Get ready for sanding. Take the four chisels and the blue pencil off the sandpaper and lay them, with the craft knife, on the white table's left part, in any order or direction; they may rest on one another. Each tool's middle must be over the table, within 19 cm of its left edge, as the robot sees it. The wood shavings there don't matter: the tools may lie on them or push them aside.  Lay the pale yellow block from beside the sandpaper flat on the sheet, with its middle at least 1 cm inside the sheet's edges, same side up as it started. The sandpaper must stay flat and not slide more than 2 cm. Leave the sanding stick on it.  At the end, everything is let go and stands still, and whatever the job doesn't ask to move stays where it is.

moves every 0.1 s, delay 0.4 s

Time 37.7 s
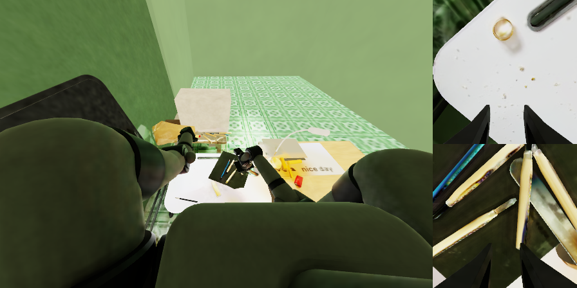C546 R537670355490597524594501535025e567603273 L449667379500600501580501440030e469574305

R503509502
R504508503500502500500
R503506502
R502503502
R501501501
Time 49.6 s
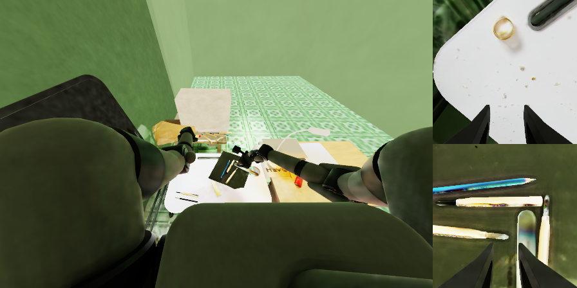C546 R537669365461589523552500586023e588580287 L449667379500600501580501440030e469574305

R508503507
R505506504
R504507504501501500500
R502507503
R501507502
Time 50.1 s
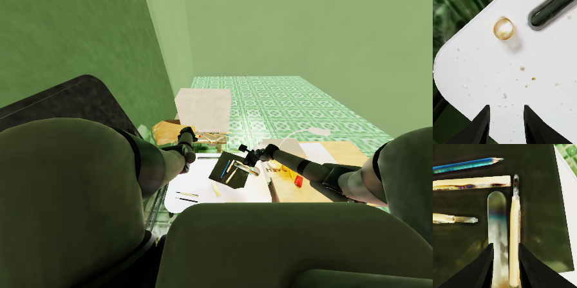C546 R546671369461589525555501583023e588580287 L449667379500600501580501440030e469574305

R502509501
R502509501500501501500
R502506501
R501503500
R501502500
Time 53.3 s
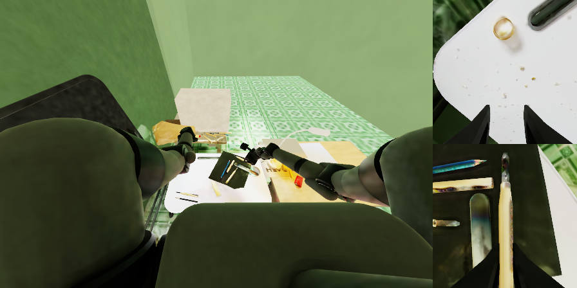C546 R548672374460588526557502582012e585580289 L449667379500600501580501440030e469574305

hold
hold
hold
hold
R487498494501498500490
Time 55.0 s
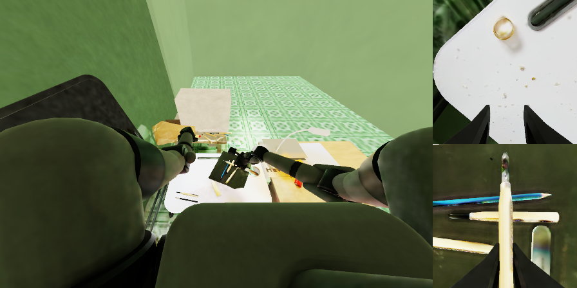C546 R526670361459589522547500588012e585582287 L449667379500600501580501440030e469574305

R463501484501496500490
R462501484500495501490
R463501484500495501490
R465501484501495500490
R465501484500495500490
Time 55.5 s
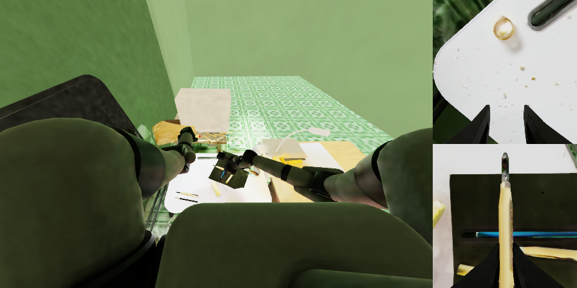C546 R511670354458589519541500591012e580585287 L449667379500600501580501440030e469574305

R464501484500495501490
R463500485501496501490
R465502483500496500490
R465503483500495500490
R464501485500495500490
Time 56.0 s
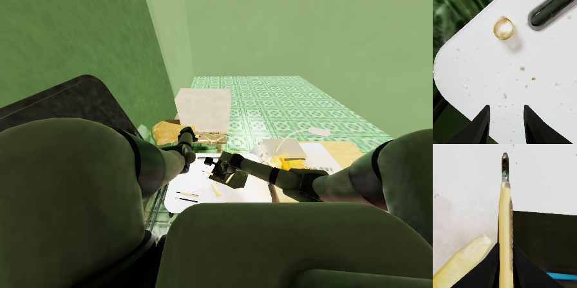C546 R494670345456588515533501594012e573588288 L449667379500600501580501440030e469574305

R464501485500496501490
R463502484501496501490e475509496
R465504484501496500490
R467504483499496500490
R478502490500497501490
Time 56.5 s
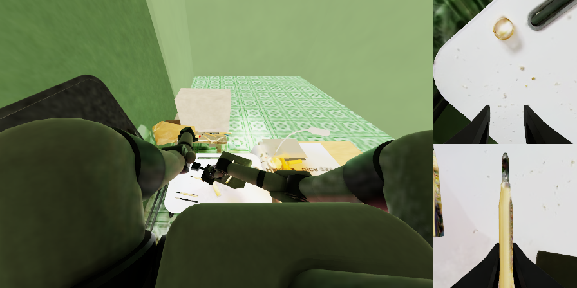C546 R478670337455589511526501597012e563590289 L449667379500600501580501440030e469574305

R484507495500498501490
R488514495500498500490
R488515492499497500490
R486509494500497501490
R488506496
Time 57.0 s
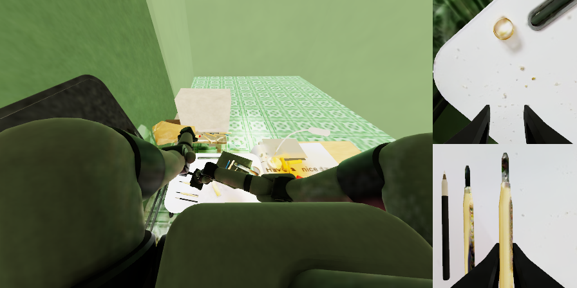C546 R464671331454588509520500598012e553592288 L449667379500600501580501440030e469574305

R493507496
R496508497
R497508498
R496508498
R496508499
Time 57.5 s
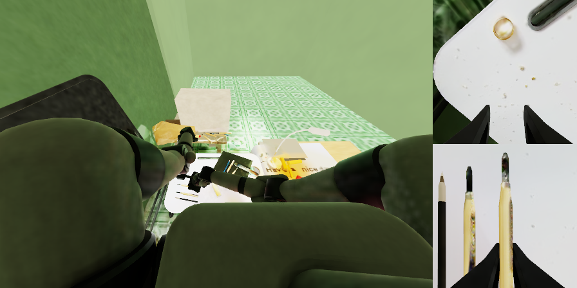C546 R461676329455589509518499598012e548592287 L449667379500600501580501440030e469574305

R496505500
R497502499499500501514
R496500500499500501513
R497500500499500501511
R496500499
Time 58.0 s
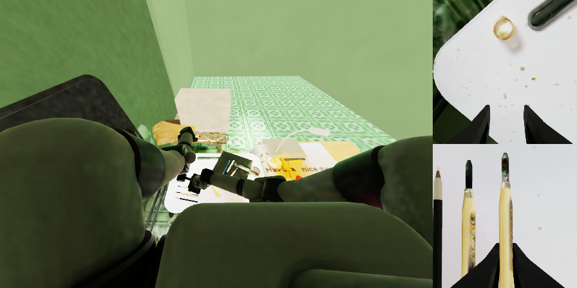C546 R461680329455589509517499598012e546593287 L449667379500600501580501440030e469574305

R497501499
R497500500
hold
hold
hold
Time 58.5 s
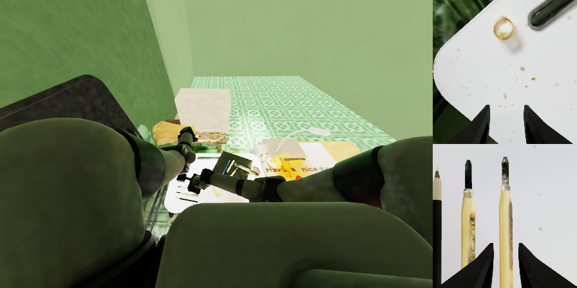C546 R461680329455589508517500598023e546593286 L449667379500600501580501440030e469575305

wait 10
R501488500
R503474500
R514472500
R531481503501502499500
R543490502500504497500
R544497502500504497500
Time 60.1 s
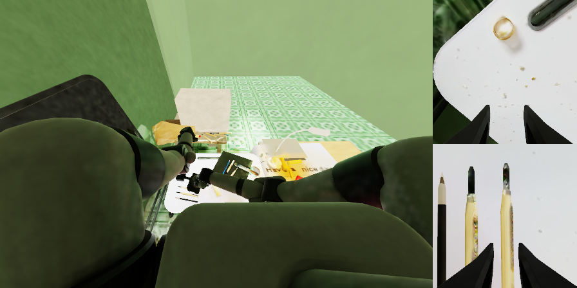C546 R459677328454588508518501598023e547593286 L449667379500600501580501440030e469574305

R542498504501503498500
R544500504501503498500
R532501505501503498500
R531501505501503498500
R534498503500503499500
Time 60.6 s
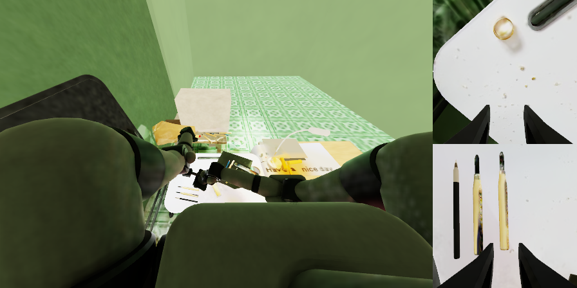C546 R473667328453588508520502598023e563592286 L449667379500600501580501440030e469574305

R540496505501503499500
R532501506501503498500
R530501503500503498500
R532497503
R539496505501503499500
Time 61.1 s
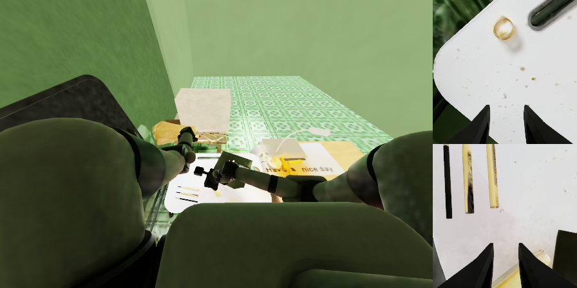C546 R487666329454588510524502597023e575590284 L449667379500600501580501440030e469574305

R533501504501503498500
R530500502500503499500
R531496502
R538496503500503499500
R532501501500503498500
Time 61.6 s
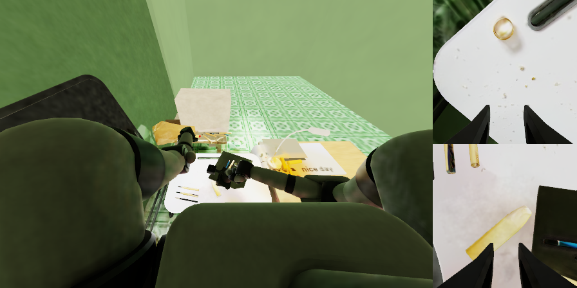C546 R503666330456589512528501596023e586585281 L449667379500600501580501440030e469574305

R529500501500502499500
R530496502500502500500
R537496502499503499500
R531500501499503498500
R528498501e514491490
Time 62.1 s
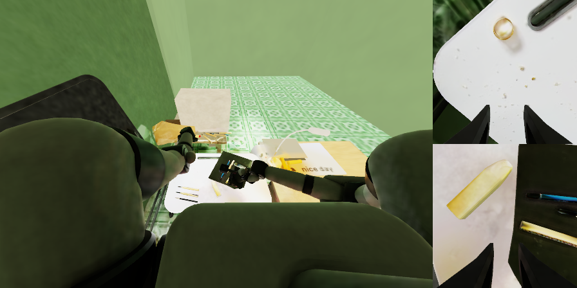C546 R518665331458590514532500595023e596580277 L449667379500600501580501440030e469574305

R530496501500502500500
R538497501500503499500
R531503496499503498500
R528501497
R531498499499503501500
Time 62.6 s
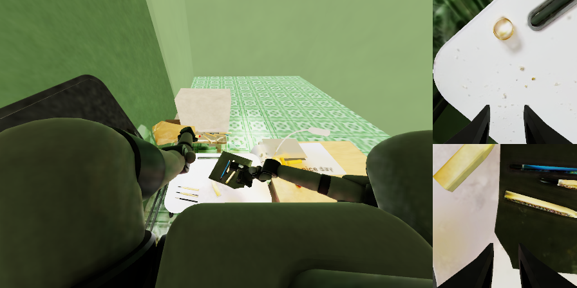C546 R530662333458589515535500594023e603574274 L449667379500600501580501440030e469575305

R537497501499503500500
R530501499499503498500
R526501497
R532499499499503500500
R541498500499504499500
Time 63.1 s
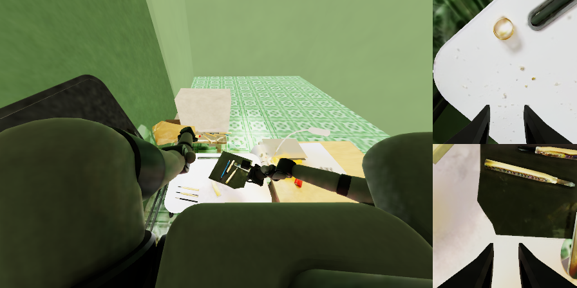C546 R546661334459589517538500592023e609568270 L449667379500600501580501440030e469575305

R532501499499503498500
R525501497499502499500
R523500498
R525499500499503500500
R525500499499503499500
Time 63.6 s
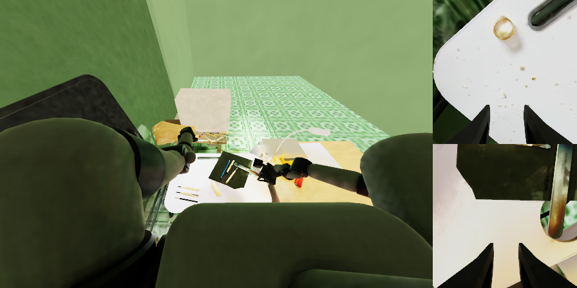C546 R561660335461590519542499591023e614561267 L449667379500600501580501440030e469575305

R515501498
R512501498
R512501499
R512500499499502500500
R511500498
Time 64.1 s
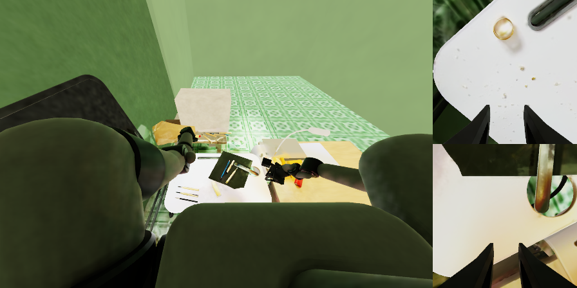C546 R571660336461590520544500590023e616557265 L449667379500600501580501440030e469575305

R509500498
R510501499
R510501499500502499500
R506501499
R503501498
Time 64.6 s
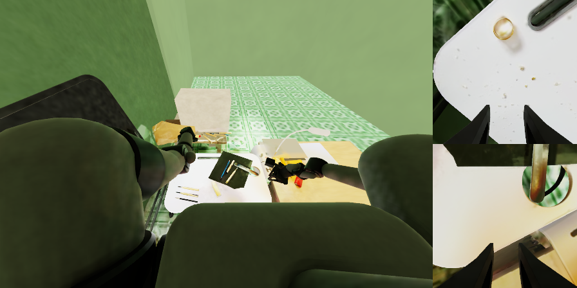C546 R575660336461590519545500589023e616556265 L449667379500600501580501440030e469575305

R502501499
R502501499
R503501499
R503501500
R502501499
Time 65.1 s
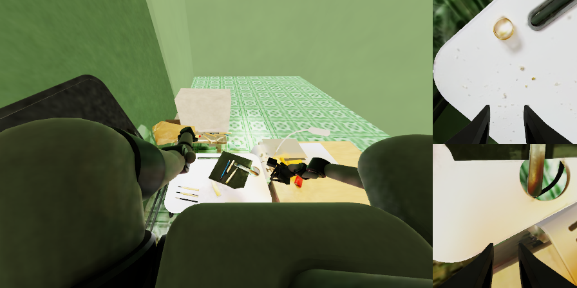C546 R577660335462590519546500589023e617555264 L449667379500600501580501440030e469575305

hold
hold
hold
hold
L500501501e500502500
L501501504502500501500e500503499
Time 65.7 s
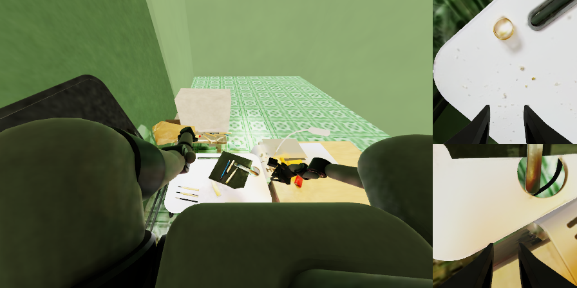C546 R578660335462590520547500588023e617555264 L449667379500600501580501440030e469575305

L502501508505499501500e500505498
L505502512507498501500e500508496
L508502513508498502500e500509496
L512502514509498502500e499511494
L518502514510498501500e498515491
L521502512511497500500e497516490
L522505508510497500500e497516489
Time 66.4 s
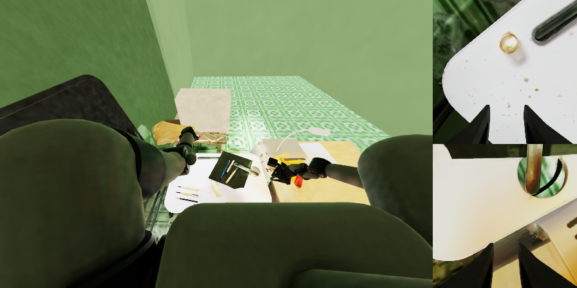C546 R578659335462590520547500588023e617555264 L450666383498600508581506442030e469576304

L524508502508497500500e499515490
L535507499507497498500e500515489
L543507495506498497500e500516488
L546508488505499497500e499516486
L547511479503500497500e498517485
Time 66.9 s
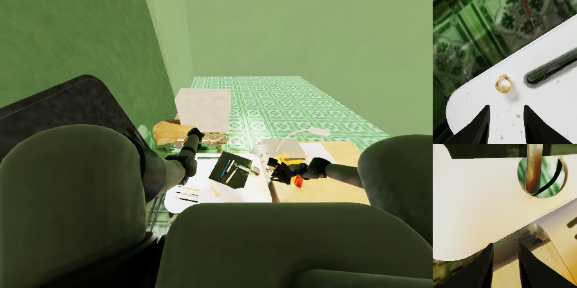C546 R578659335462590520547500588023e617555264 L461666390497596527583517447030e469582300

L548513471500501496500e499516485
L549513466498501496500e500515485
L550511462497502496500e501514486
L550510458496503496500e501513486
L546510455495504497500e500512486
